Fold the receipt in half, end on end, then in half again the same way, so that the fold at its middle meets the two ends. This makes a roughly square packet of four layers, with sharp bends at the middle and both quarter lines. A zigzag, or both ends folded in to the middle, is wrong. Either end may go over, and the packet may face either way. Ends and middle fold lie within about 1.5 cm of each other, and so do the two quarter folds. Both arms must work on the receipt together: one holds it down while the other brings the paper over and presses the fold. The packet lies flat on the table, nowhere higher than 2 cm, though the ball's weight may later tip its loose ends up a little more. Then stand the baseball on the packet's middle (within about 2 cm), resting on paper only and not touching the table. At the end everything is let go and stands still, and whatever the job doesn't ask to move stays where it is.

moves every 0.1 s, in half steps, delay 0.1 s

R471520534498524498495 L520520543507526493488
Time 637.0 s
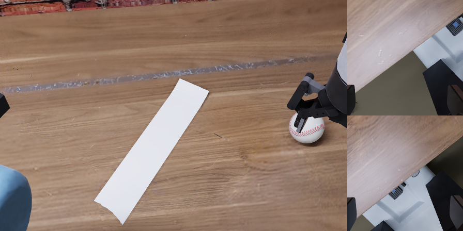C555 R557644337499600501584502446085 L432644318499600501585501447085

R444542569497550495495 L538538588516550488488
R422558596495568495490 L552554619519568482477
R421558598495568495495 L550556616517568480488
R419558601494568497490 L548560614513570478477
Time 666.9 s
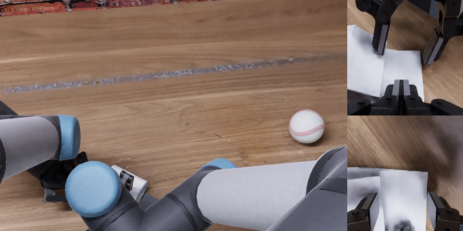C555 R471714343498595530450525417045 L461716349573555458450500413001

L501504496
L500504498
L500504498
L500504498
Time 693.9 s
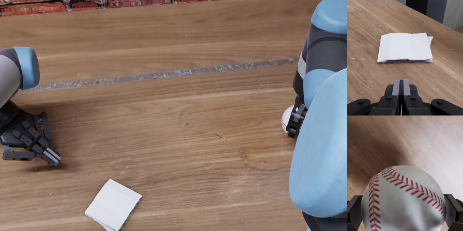C555 R562700385500600499448499415071 L440707368576545453447499415001

R372490449
R364490448
R352492444
R349492442
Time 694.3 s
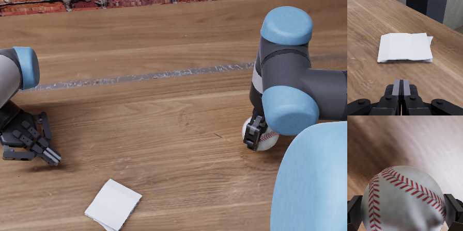C555 R538700376500600499448499415071 L440707368576545453447499415001

R345492439
R345492439
R347494440
R351494442
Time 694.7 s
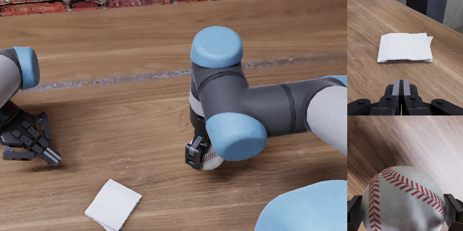C555 R510699364501600499448500414071 L440707368576545453447499415001

R362494448
R372494451
R389496460
R400496463
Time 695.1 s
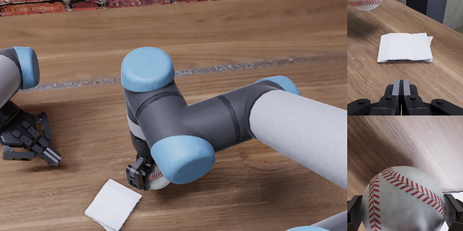C555 R486699355501600499448500414071 L440707368576545453447499415001

R419502472
R431508476
R444520482
R450524485
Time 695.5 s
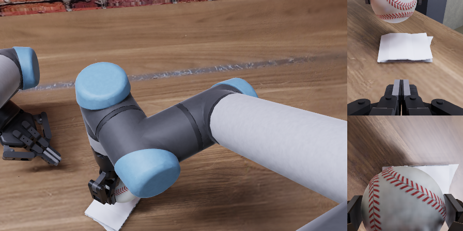C555 R475700350501600499448500415071 L440707368576545453447499415001

R471516494
R486504500
R497496506
R497496504
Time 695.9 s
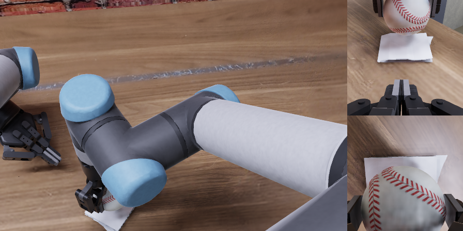C555 R470703348501600499448500414071 L440707368576545453447499415001

R497496504
R497496504
R498498502
hold
hold
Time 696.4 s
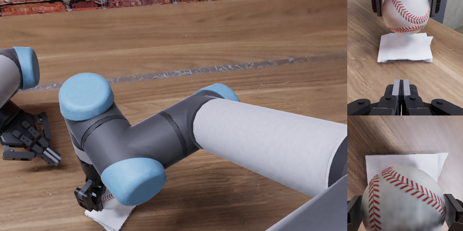C555 R470703348501600500448500414071 L440707368576545453447499415001

hold
R500516500
R500532500
R500536498
R502530498
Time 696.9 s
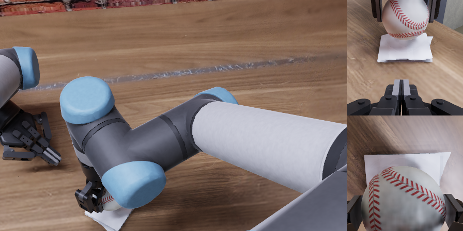C555 R469707349500600500448500414071 L440707368576545453447499415001

R502518498
R502510498
R502504498
R503504496
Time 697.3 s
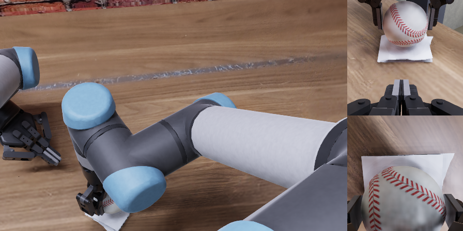C555 R469709349500600500448500414071 L440707368576545453447499415001

R503504496
R502504498
hold
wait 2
R500502500500500500514
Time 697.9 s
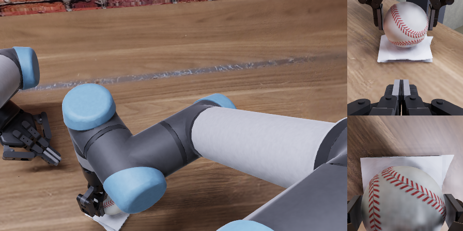C555 R470709348501600500448500414071 L440707368576545453447499415001

R500502500500500500507
R500502500500500500514
R500500500500500500506
R500486500500500500506
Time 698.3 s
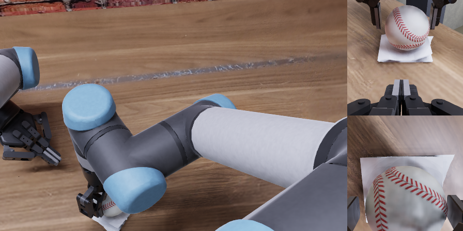C555 R470709348500600500448500414084 L440707368576545453447499415001

R500472500
R500434500
R500406502
R507390497
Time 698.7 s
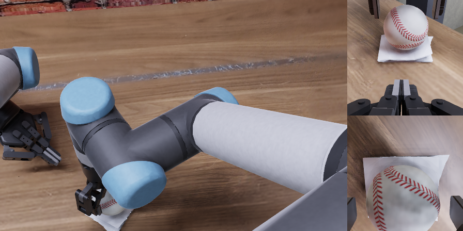C555 R470700348501600499448500414084 L440707368576545453447499415001

R515396492
R535404481
R548406475
R537440481
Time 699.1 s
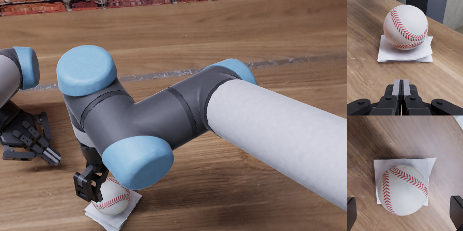C555 R475683345501600499448500414084 L440707368576545453447499415001

R515472492
hold
hold
hold
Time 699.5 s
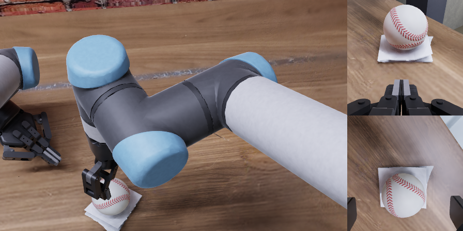C555 R477680344500600500448500414084 L440707368576545453447499415001

hold
hold
hold
hold
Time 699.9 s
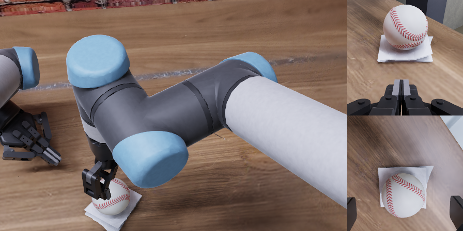C555 R477680344500600500448500414084 L440707368576545453447499415001

hold
hold
hold
hold
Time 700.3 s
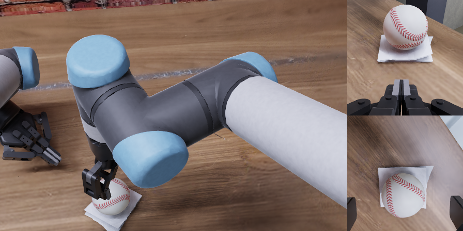C555 R477680344500600500448500414084 L440707368576545453447499415001

hold
hold
hold
hold
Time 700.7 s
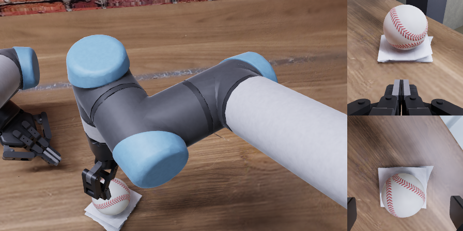C555 R477680344500600500448500414084 L440707368576545453447499415001

done
